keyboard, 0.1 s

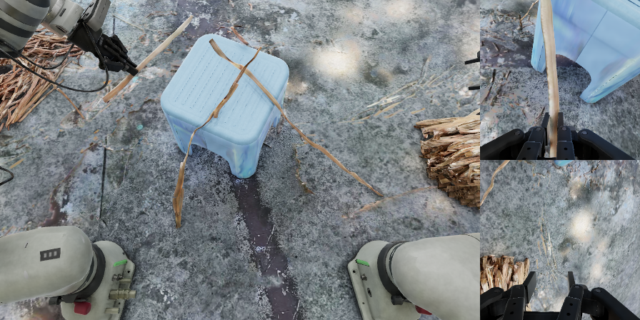R 444 471 343, -3 87 49, -27 -48 83, 45. L -306 698 526, 63 75 -19, 5 -28 -96, 13. Camera 877, 0 94 34, 100 0 0

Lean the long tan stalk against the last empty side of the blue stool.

R> x1 L> d4 w1 i1 e3 l2 x12
